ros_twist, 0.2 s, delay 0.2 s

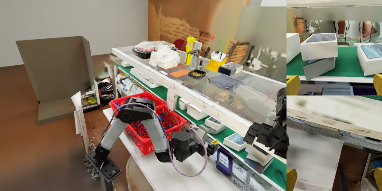R 278 -253 189, 47 2 -88, 2 -100 -1, 94. L 372 -31 43, 98 -20 7, -20 -98 -1, 88. Camera -244 -212 579, 62 61 -49, 70 -72 0

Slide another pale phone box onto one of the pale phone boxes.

right_twist: {linear: {x: 0.000, y: 0.000, z: 0.000}, angular: {x: 0.00, y: 0.00, z: 0.00}}
right_gripper: {position: 0.094}
left_twist: {linear: {x: 0.012, y: 0.021, z: 0.003}, angular: {x: 0.00, y: -0.03, z: 0.04}}
left_gripper: {position: 0.094}
